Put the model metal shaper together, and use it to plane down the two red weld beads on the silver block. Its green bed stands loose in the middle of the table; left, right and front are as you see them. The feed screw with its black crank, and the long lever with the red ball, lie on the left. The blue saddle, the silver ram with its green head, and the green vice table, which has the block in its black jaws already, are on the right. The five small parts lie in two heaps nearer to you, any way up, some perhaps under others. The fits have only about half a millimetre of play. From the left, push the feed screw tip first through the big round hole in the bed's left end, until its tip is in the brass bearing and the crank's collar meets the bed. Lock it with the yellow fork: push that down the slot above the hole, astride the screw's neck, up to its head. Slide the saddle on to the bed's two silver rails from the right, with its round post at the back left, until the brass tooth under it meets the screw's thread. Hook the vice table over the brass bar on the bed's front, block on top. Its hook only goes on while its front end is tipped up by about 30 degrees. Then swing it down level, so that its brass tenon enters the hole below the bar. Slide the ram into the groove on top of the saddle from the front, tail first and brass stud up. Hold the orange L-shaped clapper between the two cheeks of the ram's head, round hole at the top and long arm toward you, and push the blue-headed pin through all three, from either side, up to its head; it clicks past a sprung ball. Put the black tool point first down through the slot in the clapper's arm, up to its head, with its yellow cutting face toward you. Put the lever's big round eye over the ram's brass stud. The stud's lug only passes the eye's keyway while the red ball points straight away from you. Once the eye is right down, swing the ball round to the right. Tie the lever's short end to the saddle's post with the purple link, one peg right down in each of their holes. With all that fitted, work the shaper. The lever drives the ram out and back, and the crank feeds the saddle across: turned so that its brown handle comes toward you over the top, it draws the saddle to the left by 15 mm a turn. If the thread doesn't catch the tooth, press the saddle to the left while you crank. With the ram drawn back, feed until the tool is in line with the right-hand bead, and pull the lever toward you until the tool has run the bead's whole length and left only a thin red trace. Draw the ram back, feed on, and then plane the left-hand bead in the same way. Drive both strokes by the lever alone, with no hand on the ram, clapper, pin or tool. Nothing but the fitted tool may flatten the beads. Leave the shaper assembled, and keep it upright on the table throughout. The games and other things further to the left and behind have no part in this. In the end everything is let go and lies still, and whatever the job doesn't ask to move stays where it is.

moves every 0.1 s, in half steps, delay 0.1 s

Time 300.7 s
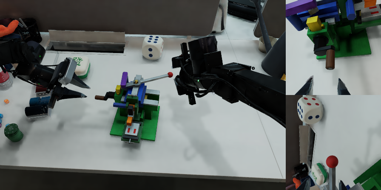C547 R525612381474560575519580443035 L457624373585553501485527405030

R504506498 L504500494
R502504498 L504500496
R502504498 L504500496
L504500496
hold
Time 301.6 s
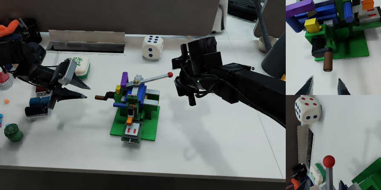C547 R525613380474561575519579442035 L458624372586551500484526405030

hold
hold
hold
hold
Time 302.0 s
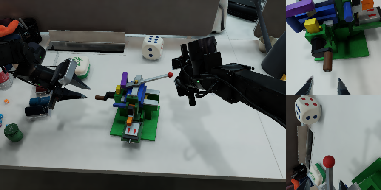C547 R525613380474561575519579442035 L458624372586551500485526405030

hold
hold
hold
hold
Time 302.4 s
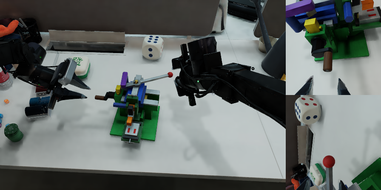C547 R525613380474561575519579442035 L458624372586551500485526405030

hold
hold
hold
hold
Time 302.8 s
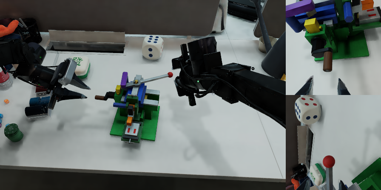C547 R525613380474561575519579442035 L458624372586551500484526405030

done
